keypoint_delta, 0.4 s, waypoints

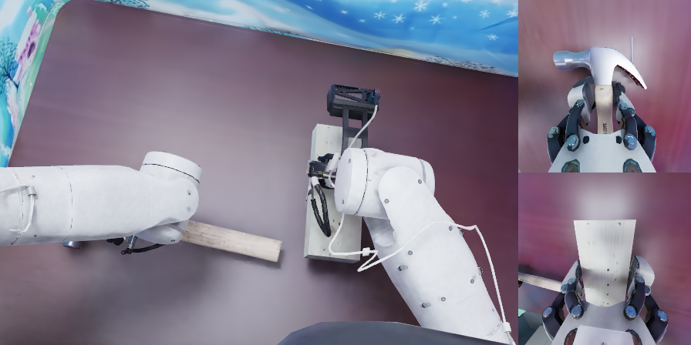R 121 945 281, -9 93 37, 99 13 -9, 85. L -231 996 225, -46 88 12, 25 0 97, 32. Camera 1025, 0 96 28, 100 0 0

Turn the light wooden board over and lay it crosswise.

R527471499498473513410491519 L537500494492499470508499531
